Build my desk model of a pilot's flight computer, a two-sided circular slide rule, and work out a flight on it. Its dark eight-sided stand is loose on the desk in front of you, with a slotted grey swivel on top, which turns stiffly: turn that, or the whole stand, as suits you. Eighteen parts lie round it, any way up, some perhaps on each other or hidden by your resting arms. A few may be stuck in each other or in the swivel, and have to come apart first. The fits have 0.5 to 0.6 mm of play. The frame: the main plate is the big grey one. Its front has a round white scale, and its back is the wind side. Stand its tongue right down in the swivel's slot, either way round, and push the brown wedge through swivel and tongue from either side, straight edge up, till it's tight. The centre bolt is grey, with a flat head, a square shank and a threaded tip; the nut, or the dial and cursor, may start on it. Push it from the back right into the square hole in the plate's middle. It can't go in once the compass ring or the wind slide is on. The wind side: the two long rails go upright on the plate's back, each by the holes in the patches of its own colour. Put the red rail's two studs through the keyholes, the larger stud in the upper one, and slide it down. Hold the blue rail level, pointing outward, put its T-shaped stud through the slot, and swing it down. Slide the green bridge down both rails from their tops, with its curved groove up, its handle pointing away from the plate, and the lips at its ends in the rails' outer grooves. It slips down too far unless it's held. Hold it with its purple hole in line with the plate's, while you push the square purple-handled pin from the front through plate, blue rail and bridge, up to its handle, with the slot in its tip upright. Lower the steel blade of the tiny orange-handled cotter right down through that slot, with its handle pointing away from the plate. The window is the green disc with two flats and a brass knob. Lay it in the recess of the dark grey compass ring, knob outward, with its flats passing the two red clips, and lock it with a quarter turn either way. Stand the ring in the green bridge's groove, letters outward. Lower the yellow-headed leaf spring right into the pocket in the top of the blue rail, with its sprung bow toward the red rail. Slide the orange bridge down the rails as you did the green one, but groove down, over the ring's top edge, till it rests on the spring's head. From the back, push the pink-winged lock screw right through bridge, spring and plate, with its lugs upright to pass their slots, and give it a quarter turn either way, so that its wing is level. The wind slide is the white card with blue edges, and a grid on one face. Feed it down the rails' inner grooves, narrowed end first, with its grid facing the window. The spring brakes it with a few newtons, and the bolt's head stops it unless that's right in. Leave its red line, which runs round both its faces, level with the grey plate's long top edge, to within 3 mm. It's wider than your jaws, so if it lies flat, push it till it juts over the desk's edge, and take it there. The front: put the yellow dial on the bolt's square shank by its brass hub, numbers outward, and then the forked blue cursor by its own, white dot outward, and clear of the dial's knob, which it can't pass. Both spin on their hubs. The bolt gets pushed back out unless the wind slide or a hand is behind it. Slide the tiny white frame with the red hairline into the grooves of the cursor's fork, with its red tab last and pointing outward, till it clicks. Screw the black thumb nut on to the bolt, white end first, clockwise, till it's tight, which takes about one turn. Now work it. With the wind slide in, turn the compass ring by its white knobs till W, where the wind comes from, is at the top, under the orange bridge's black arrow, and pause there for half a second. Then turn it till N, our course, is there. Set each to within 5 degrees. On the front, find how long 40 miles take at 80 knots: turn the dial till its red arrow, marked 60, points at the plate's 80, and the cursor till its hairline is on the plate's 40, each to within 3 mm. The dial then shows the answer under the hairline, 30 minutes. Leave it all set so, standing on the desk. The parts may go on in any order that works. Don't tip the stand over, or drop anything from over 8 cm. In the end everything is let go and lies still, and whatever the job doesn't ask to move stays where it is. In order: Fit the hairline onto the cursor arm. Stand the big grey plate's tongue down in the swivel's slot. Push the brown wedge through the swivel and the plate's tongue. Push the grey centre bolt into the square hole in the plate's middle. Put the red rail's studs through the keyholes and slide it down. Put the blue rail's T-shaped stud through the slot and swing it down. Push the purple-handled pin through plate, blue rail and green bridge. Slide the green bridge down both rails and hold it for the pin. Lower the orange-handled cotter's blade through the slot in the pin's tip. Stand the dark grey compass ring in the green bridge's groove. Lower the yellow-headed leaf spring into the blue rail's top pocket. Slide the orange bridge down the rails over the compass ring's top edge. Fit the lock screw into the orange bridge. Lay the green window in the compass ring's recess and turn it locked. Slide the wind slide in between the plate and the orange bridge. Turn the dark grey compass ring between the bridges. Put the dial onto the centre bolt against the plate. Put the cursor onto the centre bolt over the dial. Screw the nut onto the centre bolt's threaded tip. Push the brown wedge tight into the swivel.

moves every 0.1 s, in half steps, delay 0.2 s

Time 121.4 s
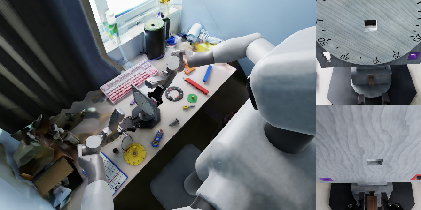C559 R487688358451570448429502570024e597611389 L475691345565539565571500429026e463638230

R538490511494508511500e557492504
R571480518490518518500e604484503
R593468517485526520500e635474494
R596456506481528523500e639470481
R581454502483528521500e619472472
R554468498488520512500e577480476
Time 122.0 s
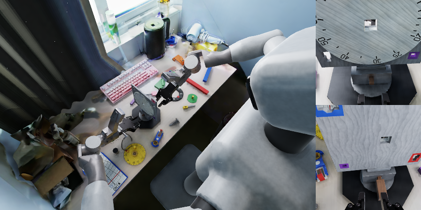C559 R500680361434556451440498580024e615608388 L475691345565539565571500429026e463638230

R526488496494508503500e533490489
R506498497
hold
hold
hold
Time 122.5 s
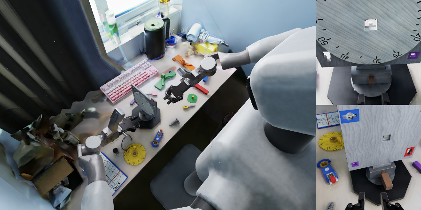C559 R509675361424548455449500586024e631604384 L475691345565539565571500429026e463638230

R527532488502500500500e511504494
R587590457502502500500e538510480
R642622418e558510469
R633598416493500495500e550504472
R568544454493500497500e522502487
R518510487
hold
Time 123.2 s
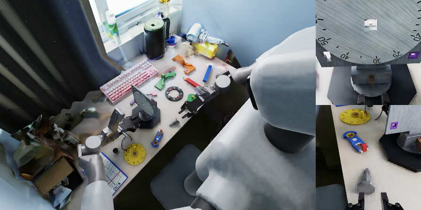C559 R531693349424548456450499586024e639605380 L475691345565539565571500430026e463638230

hold
hold
hold
R502502498498500500520
R500500500498500500520
R500502500500500500513
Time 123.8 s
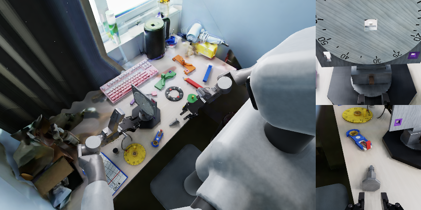C559 R532693348424547456450500586027e640605380 L475691345565539565571500430026e463638230

hold
hold
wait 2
R495504497500502500500
R491508495
R495506493
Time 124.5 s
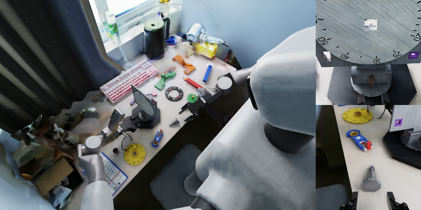C559 R532693348423547456450500587043e639606380 L475691345565539565571500430026e463638230

R493506495500502498500
R492508497
R491506491500502500500
R493506493
R495506493500502500500
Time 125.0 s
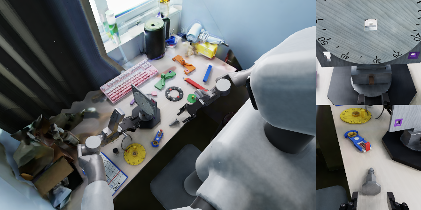C559 R529695347423547458452500588043e638607381 L475691345565539565571500430026e463638230

R495506495
R495506493498502500500
R495504495
R495504497
R496504499
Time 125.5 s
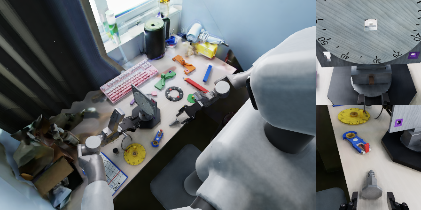C559 R528696345422546459453500588043e636608381 L475691345565539565571500430026e463638230

R494504499
R494506499
R494506499
R496506499
R494506499
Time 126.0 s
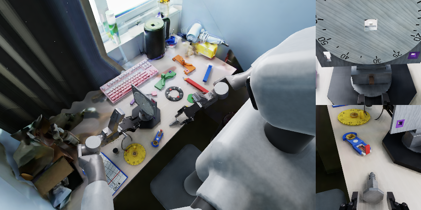C559 R526696344421546459453500588043e635609381 L475691345565539565571500430026e463638230

R494506499
R496504501
R498502502502500498460
R500502502502500498460
R498498502500500500469
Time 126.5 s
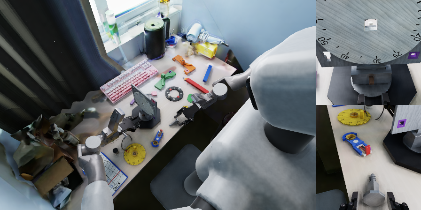C559 R526698344422546459453500588037e634610382 L475691345565539565571500430026e463638230

R498498502500502500469
R498498502500502500469
hold
hold
hold
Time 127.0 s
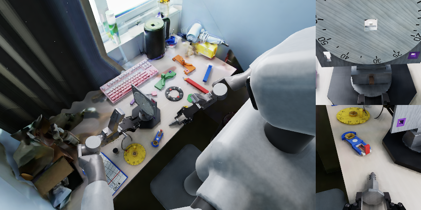C559 R525698344422547459454500589031e634610382 L475691345565539565571500430026e462637230

hold
L497484508e492490499
L493448523498494502500e475466496
L493408533495490505500e458436488
L502394524491490505500e453416481
L509408507486488504500e458412476
L512438488484490504500e470422474
L512466484488494504500e483450482
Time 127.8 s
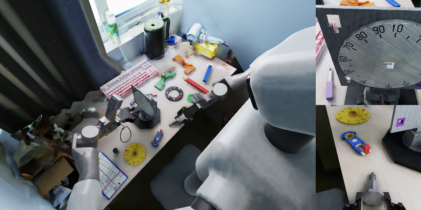C559 R525698344422547460454500589031e634610382 L474673350557545569579496438026e455625227

L507486493494498501500e493478493
L506496497
hold
hold
hold
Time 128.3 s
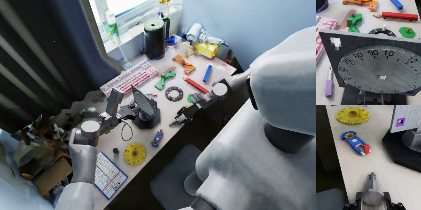C559 R525698344422547460454500589031e634610382 L475668348554549568580493441026e452616224

L505490505498498500500e497492505
L514474514490494501500e490474512
L522462515484492504500e486462516
L522466509487496506500e488466514
L513484504e495482507
L504496501
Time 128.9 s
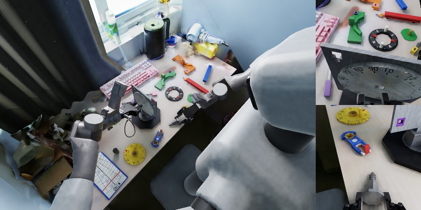C559 R525698344422547460454500589031e634610382 L478664350550556566583489446026e450612225

hold
hold
hold
L505500505500500498474
L507500507500500498474
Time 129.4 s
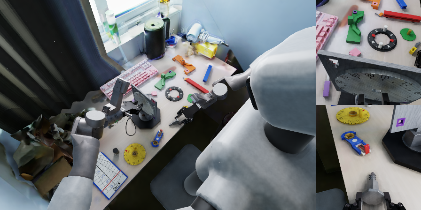C559 R525698344422547460454500589031e634610382 L478663350550557565583490446026e450610226

L507500509500500500487
L508500511
L509500509
L507498507
L505498503
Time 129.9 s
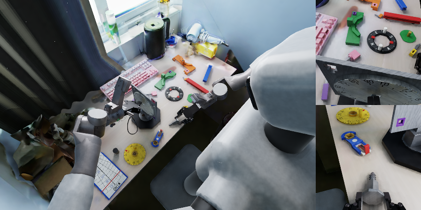C559 R525698344422547460454500589031e634610382 L480663352550557565583489446000e449610228

L503498504
L502498502
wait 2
R500492500
R500486500
R500482500
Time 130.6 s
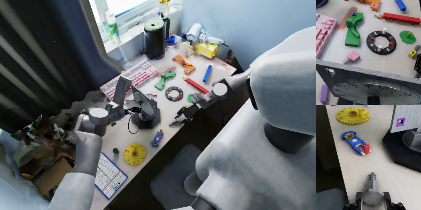C559 R525697344422547459454500589031e634610382 L481663353550557565583489446000e449610228

R500480502
R498488502
R498496502
hold
hold
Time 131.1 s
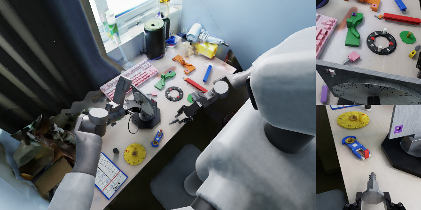C559 R525694344422547460454500589031e635608382 L481663353550557565583489446000e449610228

R462476528510492515490e483504507
R385416586533476546490e449510522
R335358626552464567490e420510532
R364368605547472556490e429504525
R437434552522490525490e465500511
R488488512505498505490
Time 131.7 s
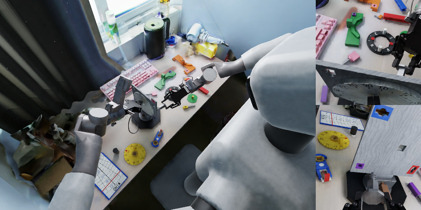C559 R504675360417531454445464575031e626610385 L481663353550557565583489446000e449610228

hold
hold
hold
R494500501505496503490e492504501
R482492505514490514490e478510503
R471486508524482527490e466518503
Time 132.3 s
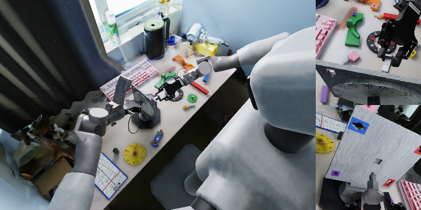C559 R499670364416528453445455570031e622610386 L481663353550557565583489446000e449610228

R471486506527476530490e458524502
R478492501522478525490e460522502
R486498500515486516490e474514500
R494502499505494505490e488508500
R498500500
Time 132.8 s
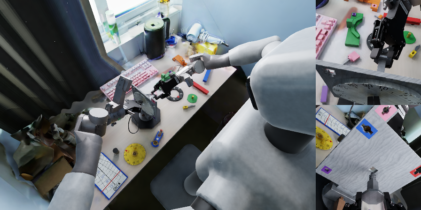C559 R494667364420521443447431549031e614614387 L481663353550557565583489446000e449610228

hold
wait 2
R498500500
R496502501
R493502497
R493500493
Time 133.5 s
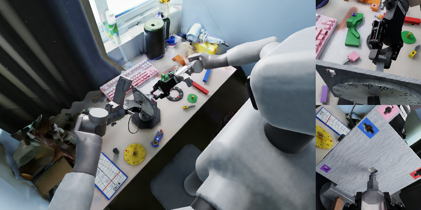C559 R493667364421521442447430548031e613615387 L481663353550557565583489446000e449610228

R491500491
R490500489
R493500491
R495500491
R493500491
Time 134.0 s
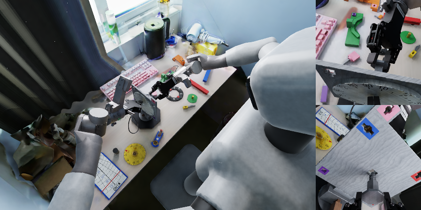C559 R491667363421521442447430548031e612615387 L481663353550557565583489446000e449610228

R493500491
R493500491
R495500491
R495498493
R495498493
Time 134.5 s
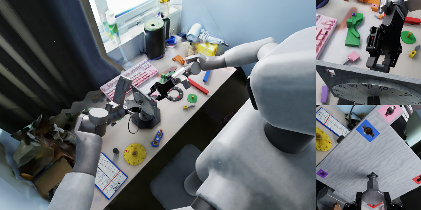C559 R490668362421521443447430548031e611616387 L481663353550557565583489446000e449610228

R495498495
R495498495
R495498495
R495500495
R493500493
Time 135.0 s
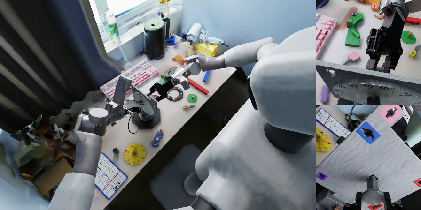C559 R489668360421521442447430548031e610616387 L481663353550557565583489446000e449610228

R493500493
R495498493
R495498493
R493500493
R495500493
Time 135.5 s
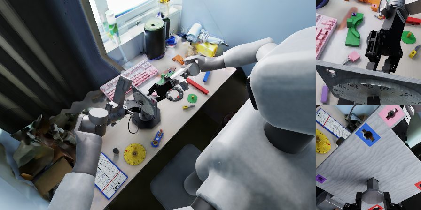C559 R488668359421521442447430548031e609616387 L481663353550557565583489446000e449610228

R495500495
hold
hold
hold
hold
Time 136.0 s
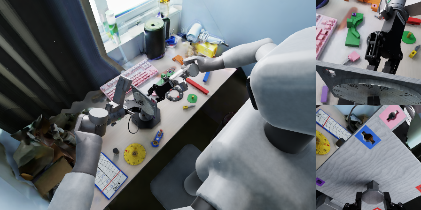C559 R487667358421520442447430548031e609617387 L481663353550557565583489446000e449610228

R498500498
R497500496
R495500495
R495500493
R493500493
R493500495
R495500495
R495500497
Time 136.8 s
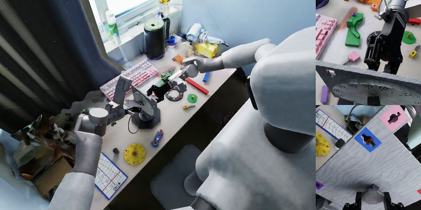C559 R486667357421520442447430548031e608617387 L481663353550557565583489446000e449610228

R495500495500498500490
R495500495
R498500498
R498500498
hold
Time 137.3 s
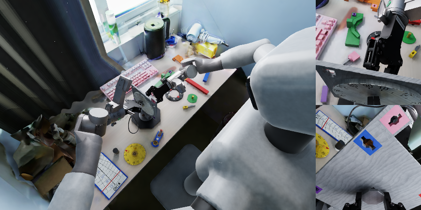C559 R484667355421520442447430548031e607617387 L481663353550557565583489446000e449610228

hold
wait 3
R500500500500500500514
R500500500500500500508
R500500500500500500506
hold
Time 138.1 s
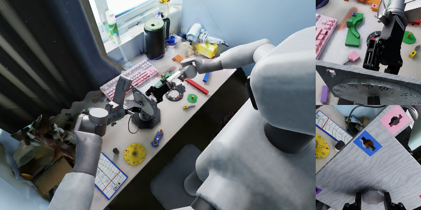C559 R484667355421520442447430547035e606617387 L481663353550557565583489446000e449610228

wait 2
R503500506
R507500509
R507500507
R507500509
R507500509
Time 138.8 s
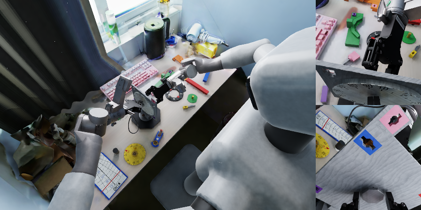C559 R485667356421520442447430547039e607617387 L481663353550557565583489446000e449610228

R507500509
R505500505500500500469
R503500504500500500469
R502500502500500500480
hold
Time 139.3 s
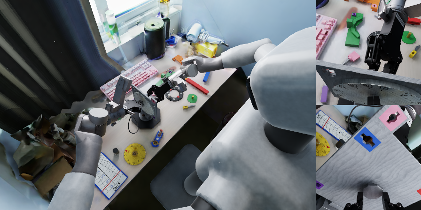C559 R486667357421520442447430547020e607617387 L481663353550557565583489446000e449610228

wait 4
R498500500
R496502499
R493504497
R493504495
R493504497
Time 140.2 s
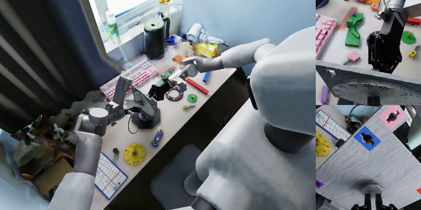C559 R486667357421520442447430547006e607617387 L481663353550557565583489446000e449610228

R494506499
R493504497
R493504495
R495504493
R495502493
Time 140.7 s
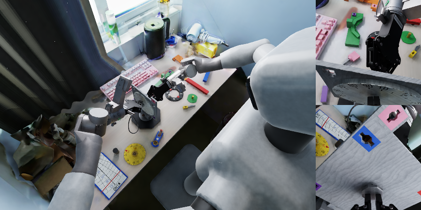C559 R484668357421520442447430547006e606617387 L481663353550557565583489446000e449610228

R495502493
R495502493
R495502495
R497502494
R497502494
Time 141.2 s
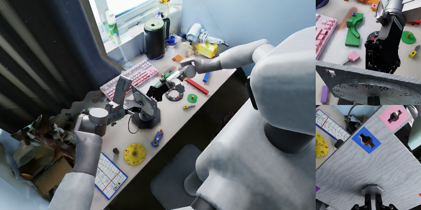C559 R483668356421520442447430547005e606618387 L481663353550557565583489446000e449610228

R497502494
R497502494
R497502494
R499502494
R499502494
R499500494
R499500494
R499500494
R499500494
R499500494
R499500494
R499500494
R501500496 L497500496
R504500499 L493500495
R508500503500500500521 L491500491500500500526
R511500508500500500521 L486500490500500500526
R512500510500500500513 L484500490500500500519
R509500509 L487498492
R510500511 L485498492
R507500509 L487498492
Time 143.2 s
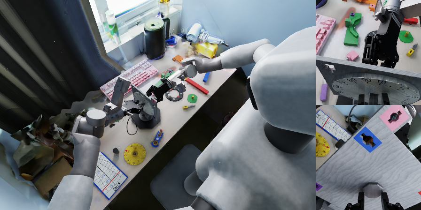C559 R485668357421520442447430547025e606617387 L480662351551556565583489445025e450610227

R507500509 L489498494
R507500509 L489498494
R507500509 L489498494
R505500509 L489498496
R507500509 L489498496
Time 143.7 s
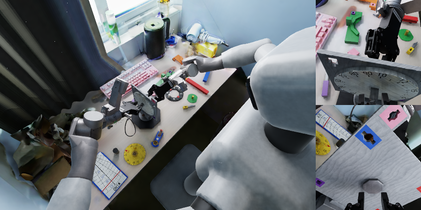C559 R487668358421520442447430547025e608617387 L478662349551557565583488445025e450609225

R507500509 L489496494
R507500509 L487496494
R507498509 L489496494
R507498509 L489496494
R505498507 L489496496
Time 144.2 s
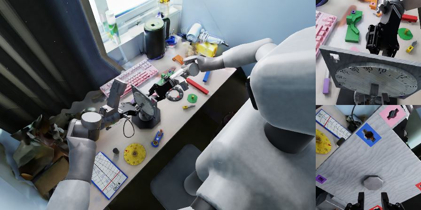C559 R488668359421520442447430547025e609617387 L477661348551557565583488445025e450609224

R503500506 L490498498
R503500504 L492498499
R503500504 L492498499
R501500504 L492500499
L492500501
L492498501
L494498501
L494500501
L494500501
L494500501
L494500501
L494500501
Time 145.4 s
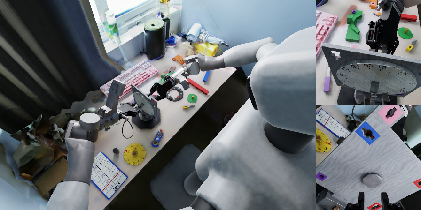C559 R489667360421520442447430547025e610616387 L476661347551557565583489445025e450608223

L494498501
L496498501
hold
R508502499504498499500e504498499
R525508494514490498500e512492502
R547516493528480496500e523484503
R568524498540472494500e533478501
R587534511551468490500e542472500
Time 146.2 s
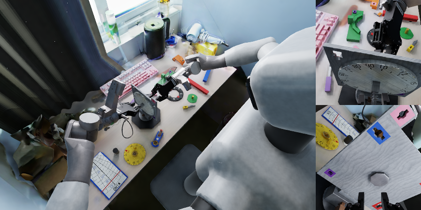C559 R493670360425526439443427539025e612615387 L476661347551557565583489445025e450608223

R599542530558468485500e550468499
R607542551562468485500e552466496
R608540573566470482500e553468492
R603534592566476482500e551470490
R591520598560480483500e547474489
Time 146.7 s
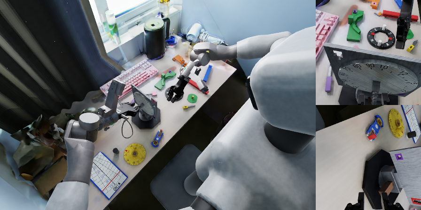C559 R519682367450567444430432481025e622608387 L476661347551557565583489445025e450608223

R580510591550484484500e539478488
R557500572539488488500e529484490
R533496546523494493500e517490493
R511494517508498499500e508496497
R500496502
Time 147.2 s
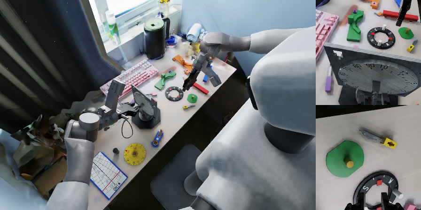C559 R540687390469592476428461443025e632602384 L476661347550557565583489445025e450608223

R498498498
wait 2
R510504502506498499500e508498497
R539512515521496493500e527494488
R571518530537494489500e545490477
R584514536545490487500e558486469
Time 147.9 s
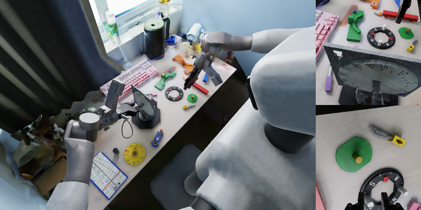C559 R542688392471594481428466440025e634602383 L476661347550557565583489445025e450608223

R582502534547490487500e558482465
R565490527539490490500e548482469
R540490512523494495500e531488477
R517496504510498499500e515494490
hold
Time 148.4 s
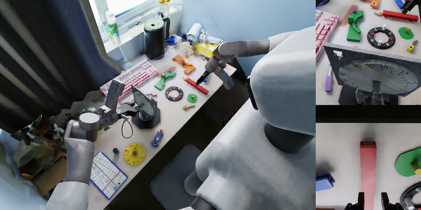C559 R560688402481597516431498427025e646598377 L476661347550557565583489445025e450608223

hold
hold
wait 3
R500500498500500500510
R500500498500500500510
R500500500500500500506
